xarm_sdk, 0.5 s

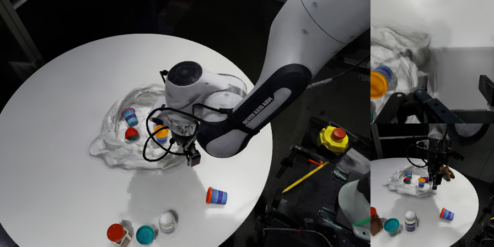R 505 130 108, 0 0 -100, -83 56 0, 71. Camera 304 468 866, 28 -47 -84, -86 -51 0
arm.set_servo_cartesian([504.6, 130.5, 107.6, 179.9, -0.3, -124.4])
arm.set_gripper_position(682)

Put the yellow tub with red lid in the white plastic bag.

arm.set_servo_cartesian([416.5, 154.2, 102.2, 180.1, -0.3, -149.3])
